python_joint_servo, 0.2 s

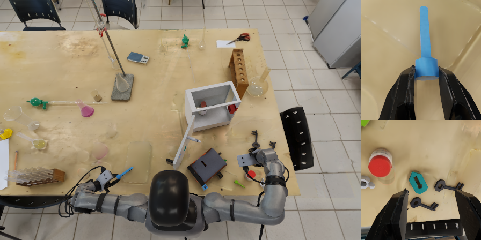R joints -60 -118 66 1 17 -24 59, 222 -347 166, 26 -2 -97, 95 20 25, 49. L joints -53 100 -136 24 -85 -68 -45, 149 307 34, 44 -60 -67, -81 -59 -2, 22. Camera -12 -25 1024, 44 1 -90, 0 -100 -1
right.servo_j([-1.043, -2.067, 1.159, 0.017, 0.295, -0.413, 1.027])
right.gripper.move(0.049)
left.servo_j([-0.921, 1.744, -2.381, 0.415, -1.488, -1.187, -0.786])
left.gripper.move(0.022)

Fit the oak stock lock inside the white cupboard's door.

right.gripper.move(0.050)
left.servo_j([-1.038, 1.835, -2.324, 0.311, -1.142, -1.240, -0.568])
left.gripper.move(0.010)
